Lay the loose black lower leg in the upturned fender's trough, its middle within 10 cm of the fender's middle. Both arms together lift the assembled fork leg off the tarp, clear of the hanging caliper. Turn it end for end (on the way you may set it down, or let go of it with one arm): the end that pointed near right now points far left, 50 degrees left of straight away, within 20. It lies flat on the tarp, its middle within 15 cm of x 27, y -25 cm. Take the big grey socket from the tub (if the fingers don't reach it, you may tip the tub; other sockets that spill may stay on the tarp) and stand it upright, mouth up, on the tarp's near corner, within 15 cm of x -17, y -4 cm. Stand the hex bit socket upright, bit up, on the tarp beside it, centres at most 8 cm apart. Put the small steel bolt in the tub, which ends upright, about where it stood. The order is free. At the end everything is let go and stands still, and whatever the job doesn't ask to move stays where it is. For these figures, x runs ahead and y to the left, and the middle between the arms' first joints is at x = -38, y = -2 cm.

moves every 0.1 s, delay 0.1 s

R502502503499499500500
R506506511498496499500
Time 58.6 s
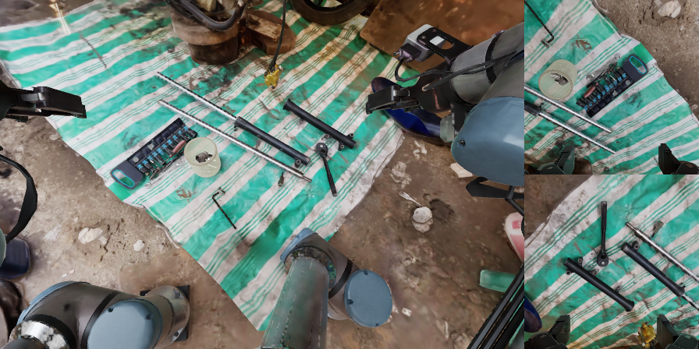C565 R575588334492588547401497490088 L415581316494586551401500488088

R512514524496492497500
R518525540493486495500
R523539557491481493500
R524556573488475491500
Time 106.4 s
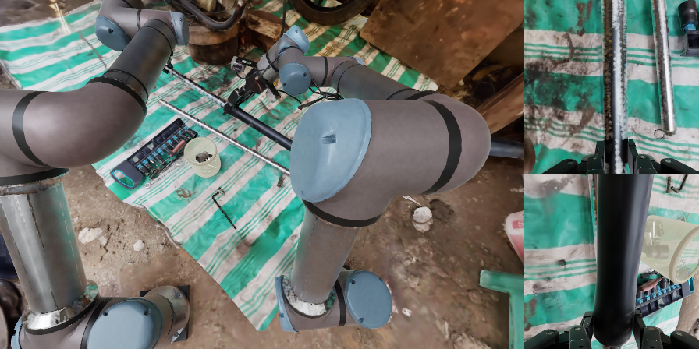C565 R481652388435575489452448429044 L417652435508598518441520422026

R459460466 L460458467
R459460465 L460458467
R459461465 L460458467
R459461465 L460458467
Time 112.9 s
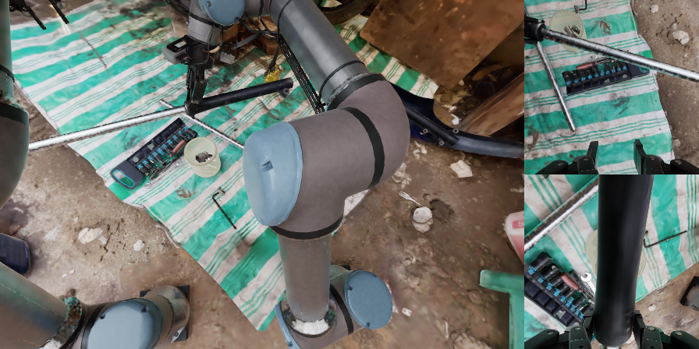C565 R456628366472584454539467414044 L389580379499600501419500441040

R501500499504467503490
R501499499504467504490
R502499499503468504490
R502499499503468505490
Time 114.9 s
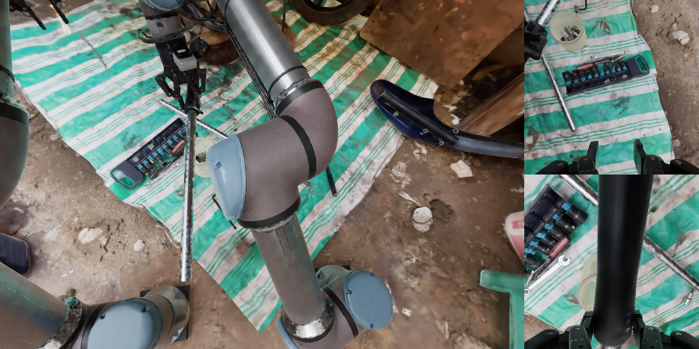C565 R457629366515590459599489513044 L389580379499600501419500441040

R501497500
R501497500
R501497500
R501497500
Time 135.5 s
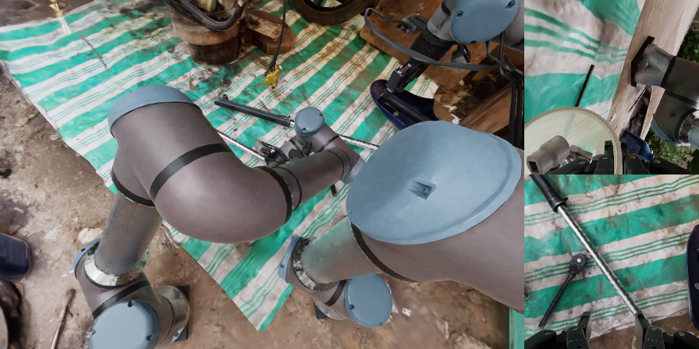C565 R606613372500600500585500553048 L493663312420536452494415448009

hold
hold
hold
L501500500500500502492
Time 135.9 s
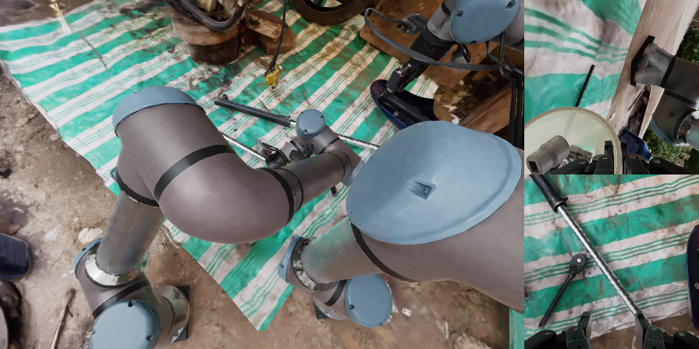C565 R606613372500600500585500553048 L493664312419535452495415447009

L502500500501500504492
L503501500502500509492
L504502500502500513492
L504502500502500512492
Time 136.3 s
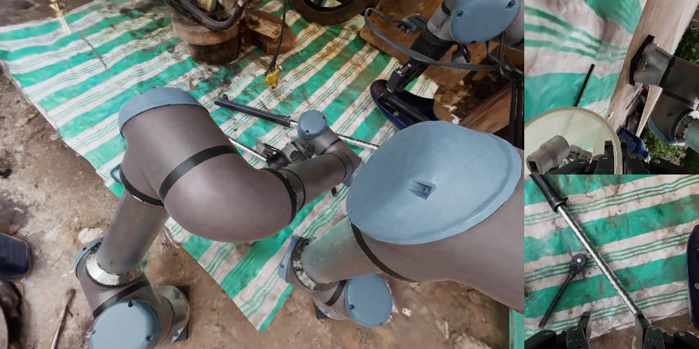C565 R606613372500600500585500553048 L494664312418532452498415447009

L505503500502500513492
L505503500502500513492
L505502499502500513492
L505501499502500514492
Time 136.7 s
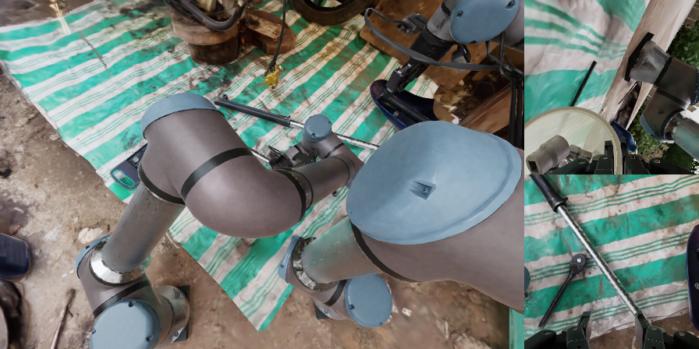C565 R606613372500600500585500553048 L495664312415523453508417445009

L504500499502500514492
L504499499502500513492
L503499500501500510492
L504497500502500512492
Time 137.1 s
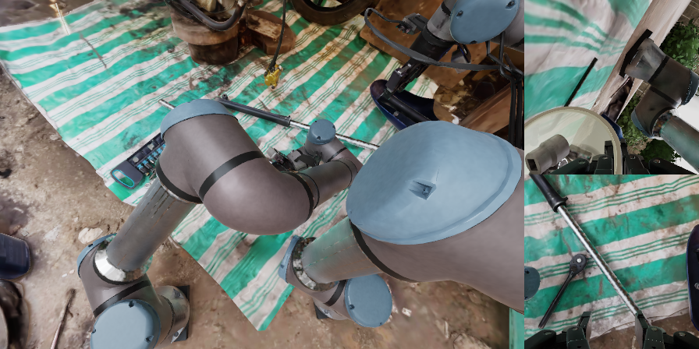C565 R606613372500600500585500553048 L496665312413514453517419444009

L505494500502500514492
L505493499502500514491
L505492499502500514491
L504494499501500510491
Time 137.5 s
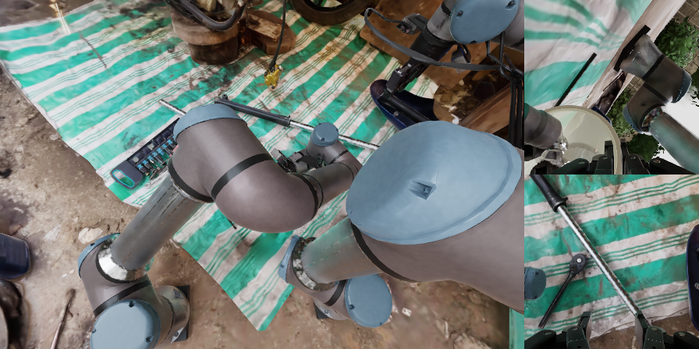C565 R606613372500600500585500553048 L497663312412505453526423442009

L503497500501500506491
L502498500500500503491
hold
hold
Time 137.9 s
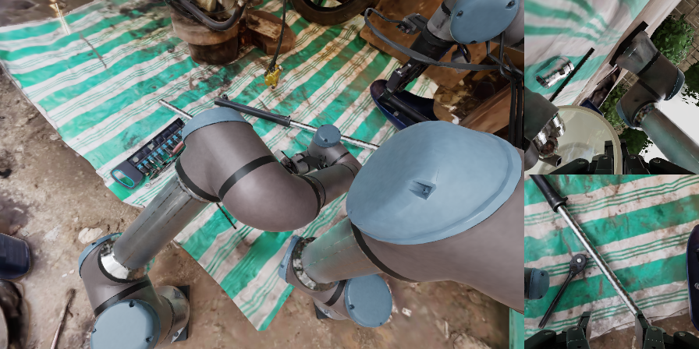C565 R606613372500600500585500553048 L498662312411500454531425441009

hold
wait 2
L497498501500499496491
L494496502499499493491
L489491505498500486491
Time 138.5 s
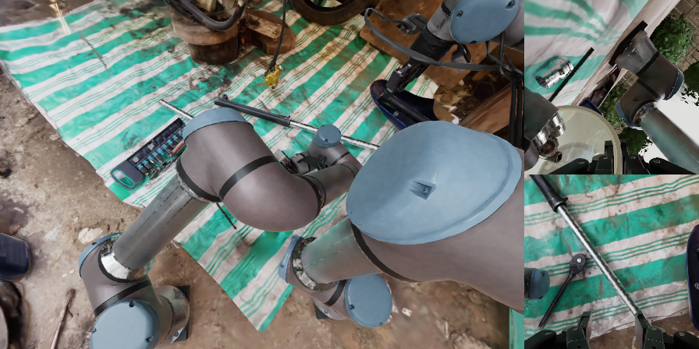C565 R606613372500600500585500553048 L498662312411500454531425442009

L483487507497500480491
L479483510497500475491
L477481511496500471491
L475480512496501469491
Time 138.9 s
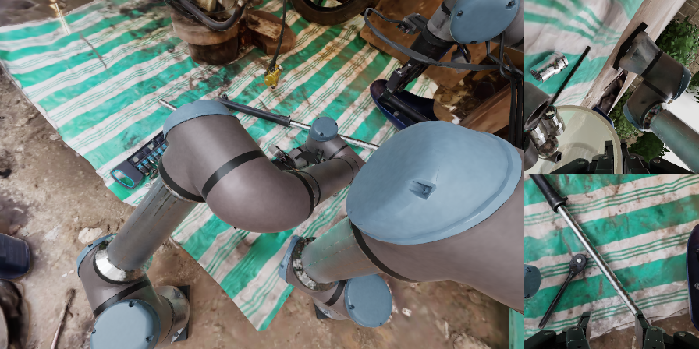C565 R606613372500600500585500553048 L494660313412512453519420444009

L475479512496501468491
L474479513496501468491
L474479513495501468491
L473480513495501468491
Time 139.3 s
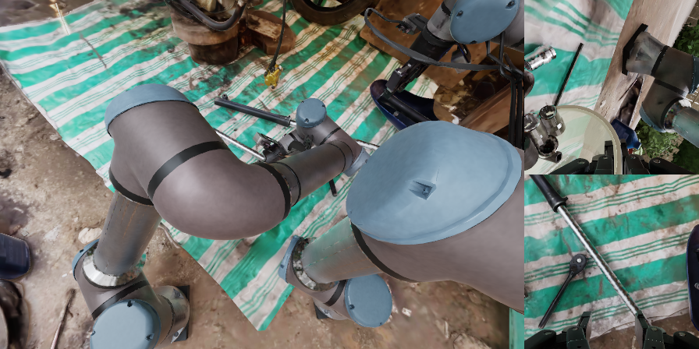C565 R606613372500600500585500553048 L489655316418532452497415447009

L473480513495501468491
L473481513496501467491
L473481513496501467491
L476484512497501471491
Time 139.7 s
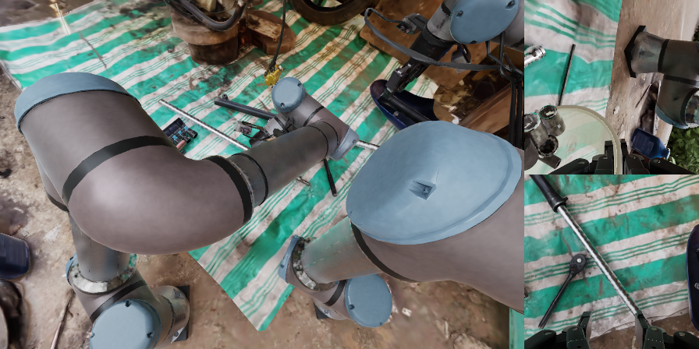C565 R606613372500600500585500553048 L483650319429551451474417451009

L479486510497500475491
L482489508498500480491
L485490507498500483491
L488492505498500486491
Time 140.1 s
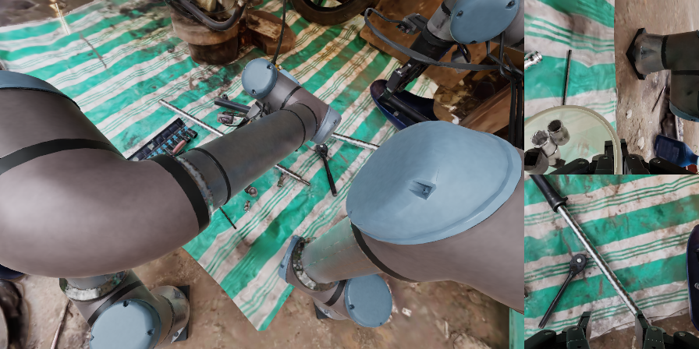C565 R606613372500600500585500553048 L477647322441563449456423454009

L489493505499500488491
L490494504499500489491
L491494504499500490491
L492495504499500491491
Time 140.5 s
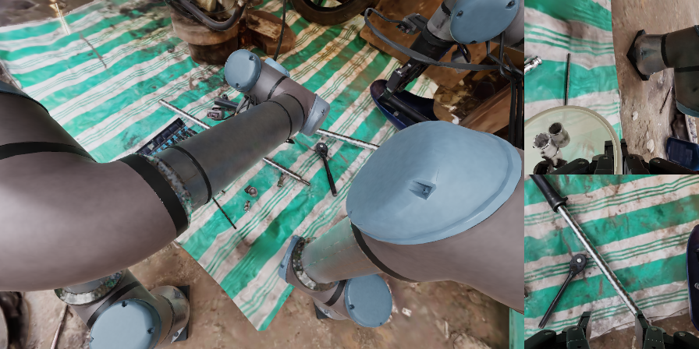C565 R606613372500600500585500553048 L475645323448568448448427455009

L492495503499500492491
L493496503499500493491
L494496502499500493491
L494496502499500494491
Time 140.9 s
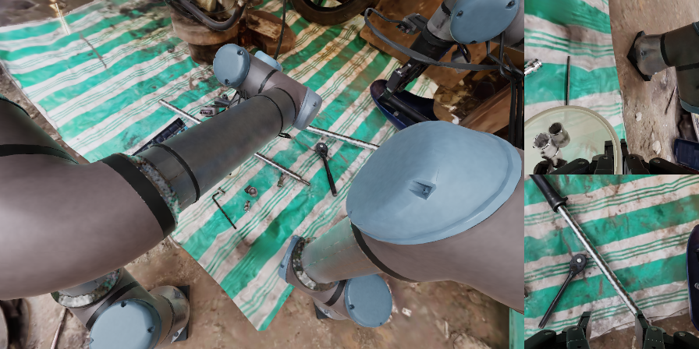C565 R606613372500600500585500553048 L473644324453571448443430456009

L495497502500500494491
L495497502500500495491
L496497502500500496491
L496497501500500496491
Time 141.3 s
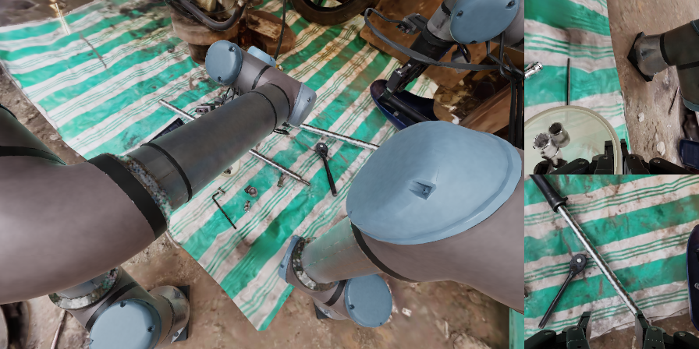C565 R606613372500600500585500553048 L472644325457573447440433456009

L496497501500500496491
L496498501500500496491
L496498501500500496491
L496498501500500496491
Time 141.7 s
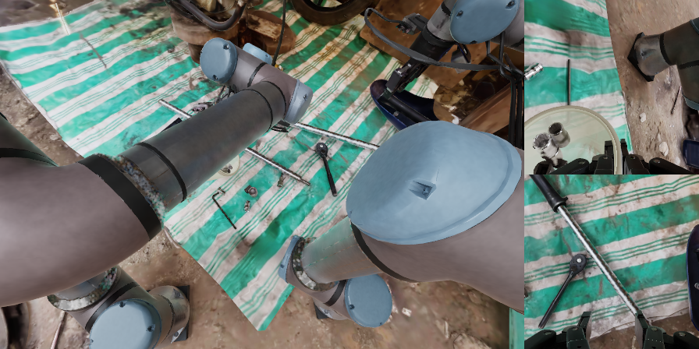C565 R606613372500600500585500553048 L472643325459574447438435457009

L496497502499500496491
L496497502499500496491
L496497502499500496491
L497497502500500496492
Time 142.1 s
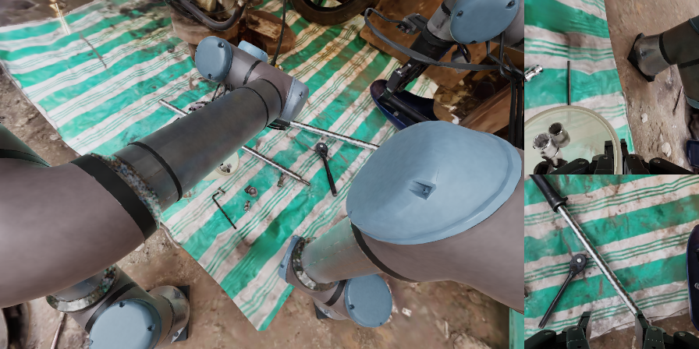C565 R606613372500600500585500553048 L471643325461575446436436457009

L497497502
L498498501
L498498501
hold
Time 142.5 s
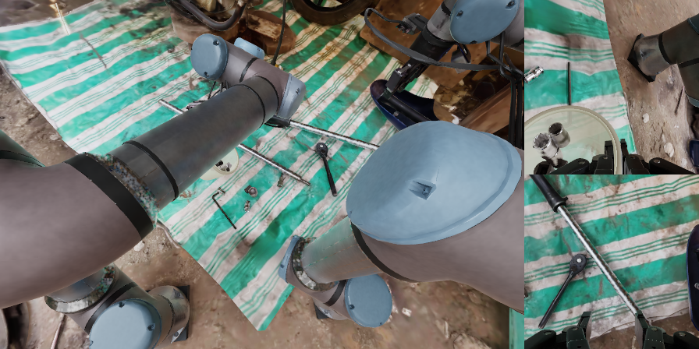C565 R606613372500600500585500553048 L470642326463576446434438458009

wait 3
L499502501499500499491
L495507504497500495491
L490514508495500489491
L484523514492499482491
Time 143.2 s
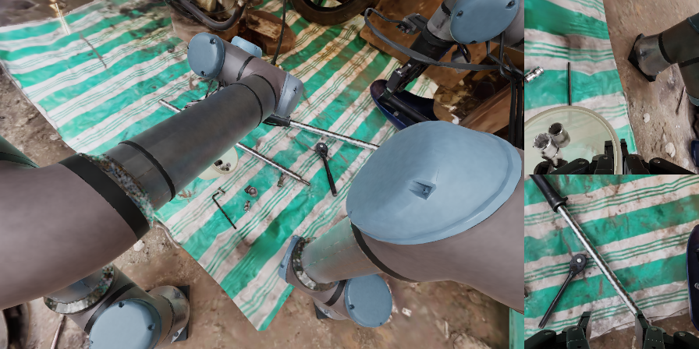C565 R606613372500600500585500553048 L469642326465576446433439458009

L477531519491499475491
L471537523490499469491
L465541527492499464491
L461542528494499462491
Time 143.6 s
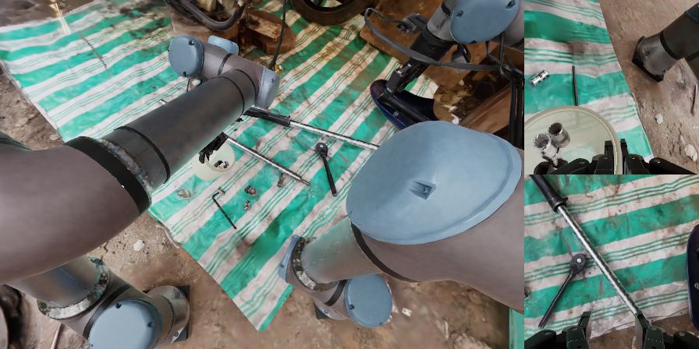C565 R606613372500600500585500553048 L464649330480577440423450461009

L460541529498499462492
L461537527500500464491
L465531523502500470492
L473524517502500477492
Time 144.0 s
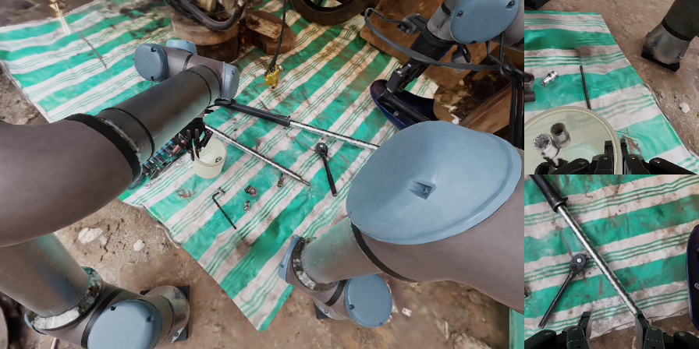C565 R606613372500600500585500553048 L455658337505578437411475462009

L482516511502500485492
L490510506501500491492
L495506503501500496492
L498504501
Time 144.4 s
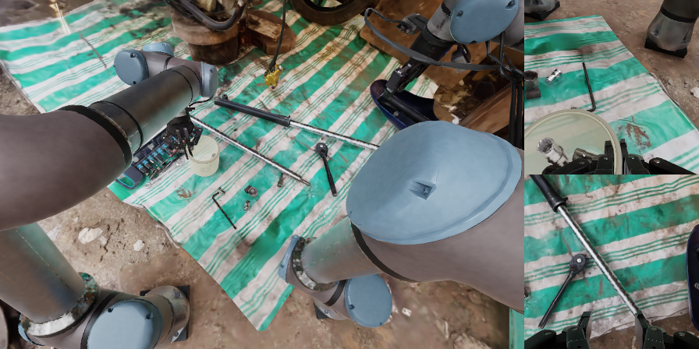C565 R606613372500600500585500553048 L450662341517577439408489462009

L499503501
L500502500
hold
hold
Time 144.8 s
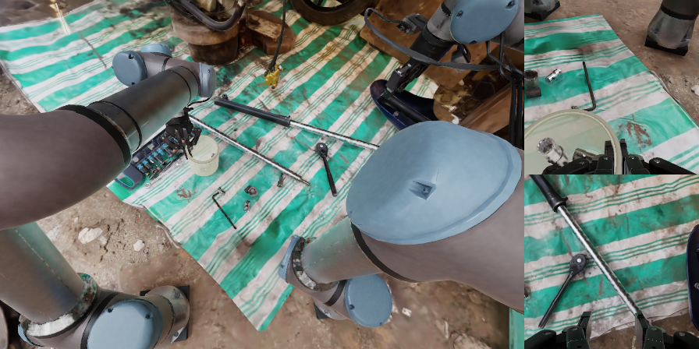C565 R606613372500600500585500553048 L449663341517577439408490462009

hold
L500501500
L500502500
L500500500
hold
L500499500
L499498500
L499497500
L498496500
L498496500
L498497501
L499497501
L499497501500500500528
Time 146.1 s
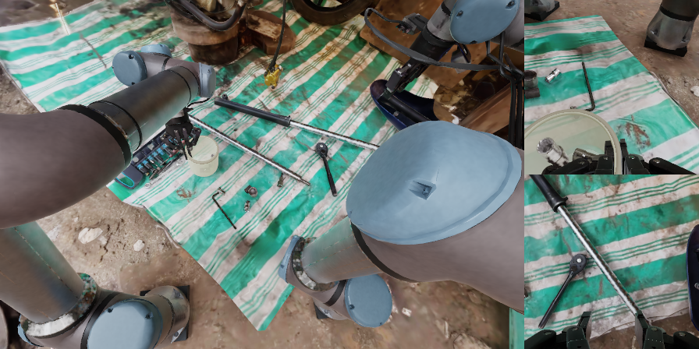C565 R606613372500600500585500553048 L449663340517577438408490462008

L500497501500500499528
L500498501500500499528
L500498501500500499528
L500499500500500500519
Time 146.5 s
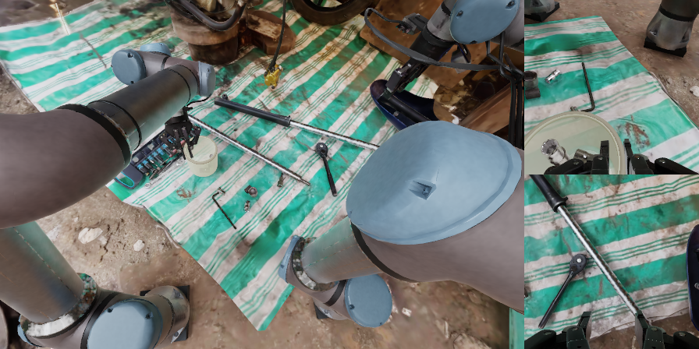C565 R606613372500600500585500553048 L449662341518577438408490462025

hold
L499491503
L498481506
L501465508504498503500
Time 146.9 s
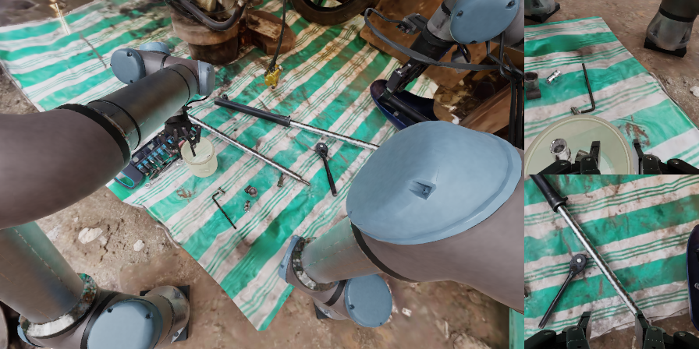C565 R606613372500600500585500553048 L449661341518577438408491462036

L503453509508496505500
L509453503514494509500
L515457497518492512500
L519464492521490514500
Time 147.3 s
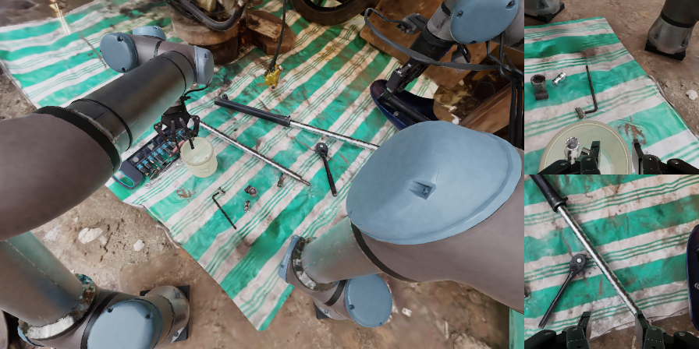C565 R606613372500600500585500553048 L450652343516581444409490459036

L521470487523489515500
L522474485524489515495
L522476484524489515495
L523476484524489516494
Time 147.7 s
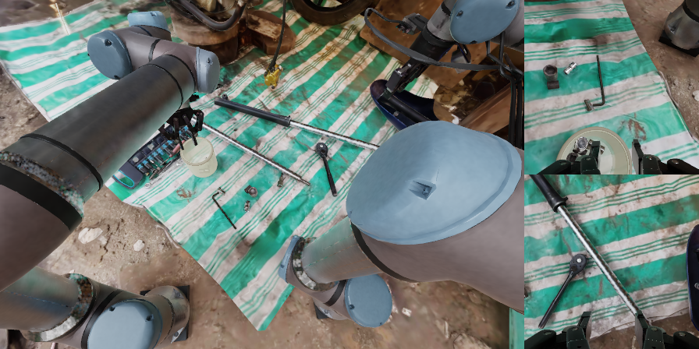C565 R606613372500600500585500553048 L454643340510592461415488449036

L523477484524489516490
L523477484525489516500
L523477484525489515500
L522476484525489515500
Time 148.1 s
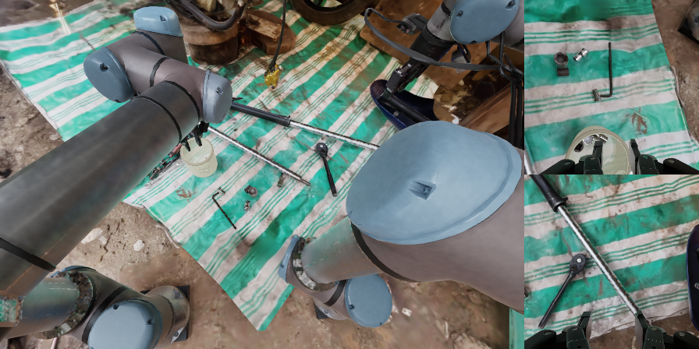C565 R606613372500600500585500553048 L460637337500598481421488439029

L522476484525489515500
L522476484525489515500
L522476484525489515500
L522476485525489516500
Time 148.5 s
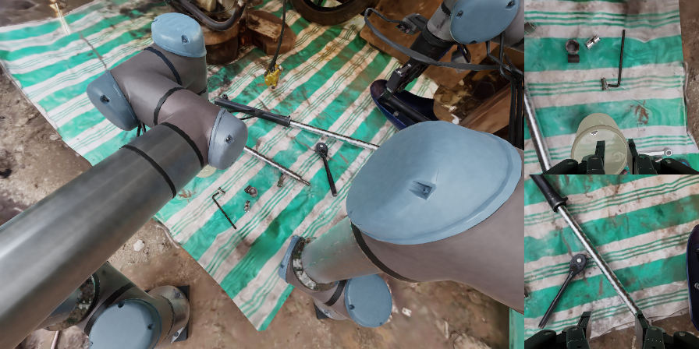C565 R606613372500600500585500553048 L465631333488599501429492430026

L522476485525489516500
L517482488519491512500
L512488492513494508500
L507493495507497504500
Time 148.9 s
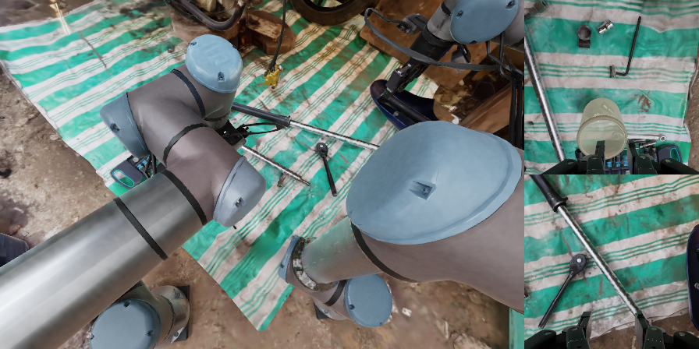C565 R606613372500600500585500553048 L470625329475595519436498424026

L503497497503499502500
L501500499
hold
hold
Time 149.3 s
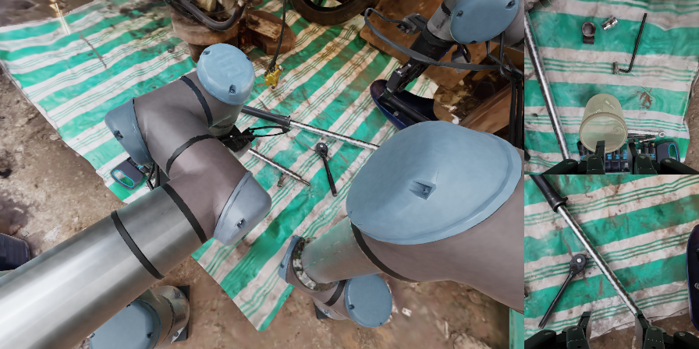C565 R606613372500600500585500553048 L471624328472593522437500422026

hold
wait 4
L506513501501499501500
L518547501502498504500
L530592496504496507500
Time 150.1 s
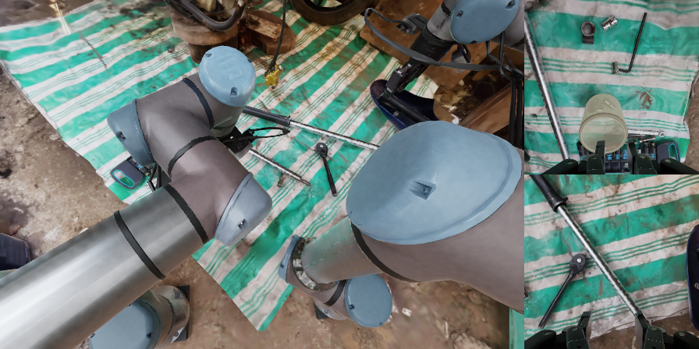C565 R606613372500600500585500553048 L472625328472593522437500422026

L536633487506495511500
L529615487506496509500
L520626477508496510500
L508617471509497510500
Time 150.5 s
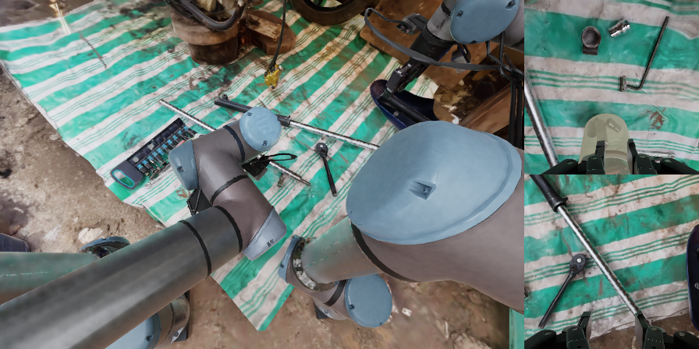C565 R606613372500600500585500553048 L479651327465590525440498420026

L501599472508497508500
L498570478506498506500
L497542485504499504500
L498522492502500502500
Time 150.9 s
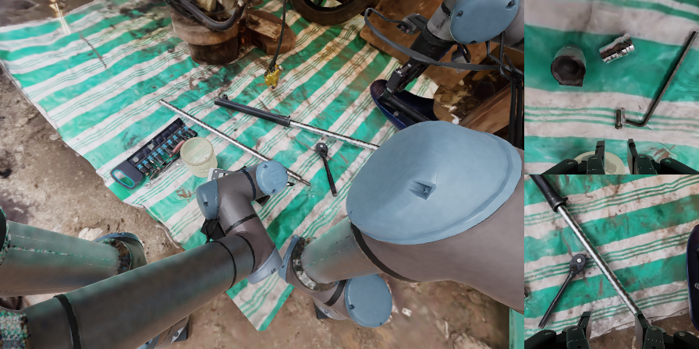C565 R606613372500600500585500553048 L481675321458586529442499419026

L499510496
L500504498
hold
hold
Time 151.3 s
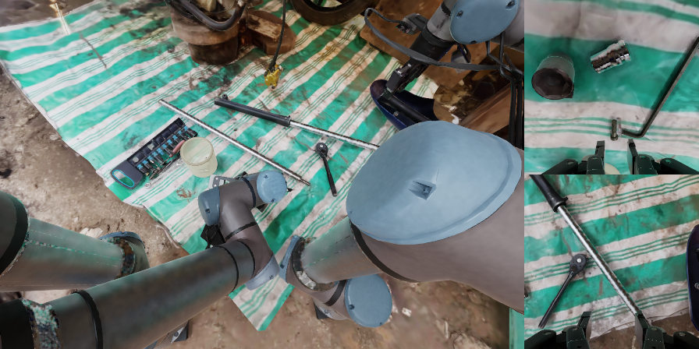C565 R606613372500600500585500553048 L480679319457585530442499419026

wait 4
L497510503
L490528508500498500500
L486538510
L486534509
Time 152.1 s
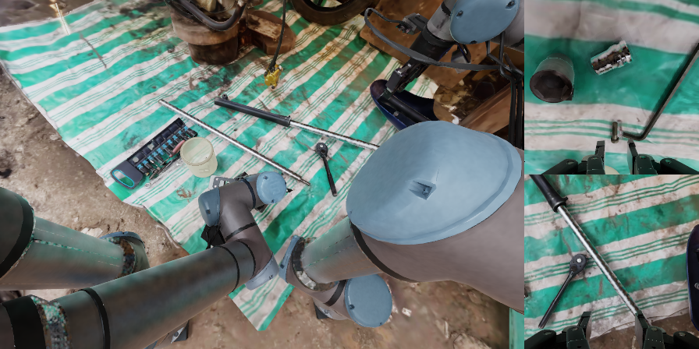C565 R606613372500600500585500553048 L480681320457585530442500419026

L490524506
L493514503
L496507501
L498504501
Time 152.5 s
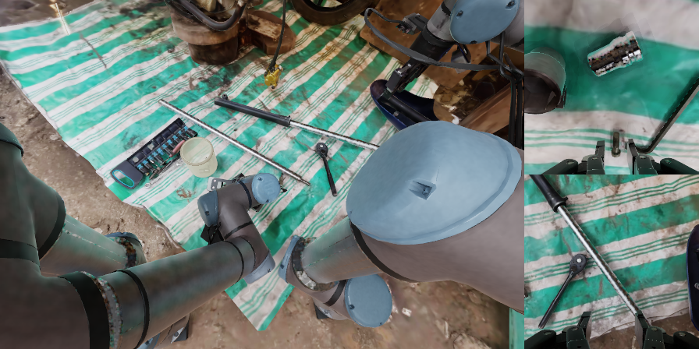C565 R606613372500600500585500553048 L477688321456585530443500418026

L498502500
hold
hold
hold
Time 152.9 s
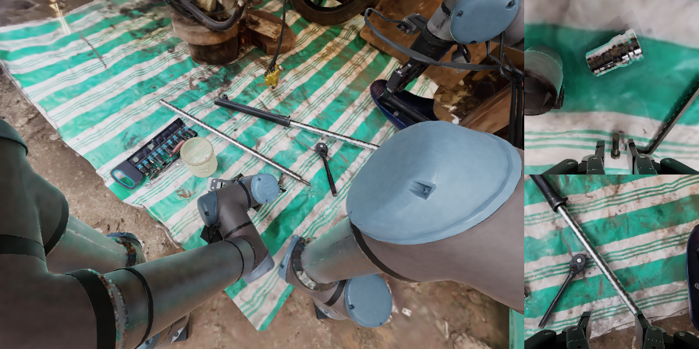C565 R606613372500600500585500553048 L477689322456585530443500418026

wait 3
L501500500
L501501500
hold
L501502500
L501502500
L501502500
L501502500
L501502500
L500503500
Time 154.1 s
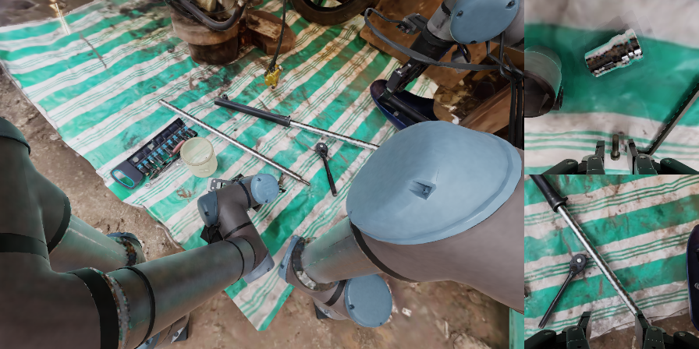C565 R606613372500600500585500553048 L477689322456585530443500418026

L500502500
L500502500
L500502500
hold
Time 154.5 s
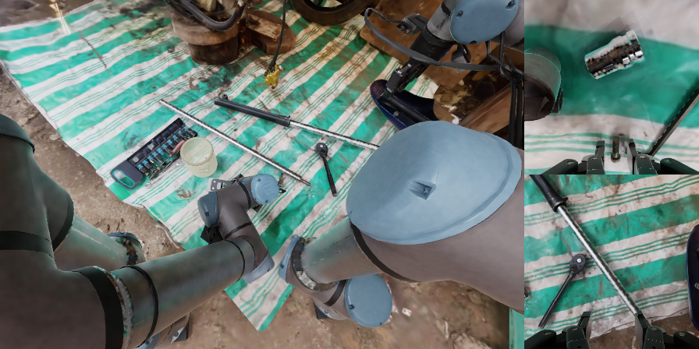C565 R606613372500600500585500553048 L477690322456585530443500418026

L500502500
hold
L500502500
hold
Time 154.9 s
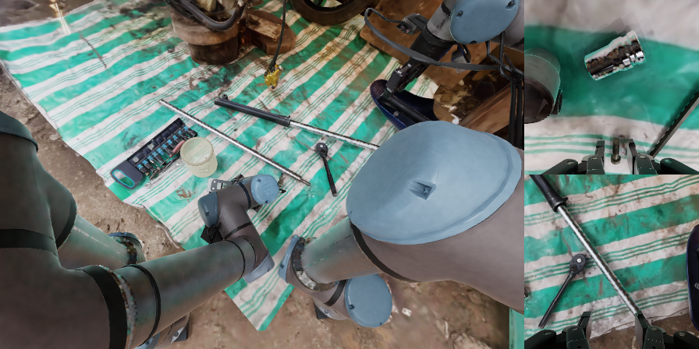C565 R606613372500600500585500553048 L477690322456585530443500418026

L500502500
hold
hold
L500501500
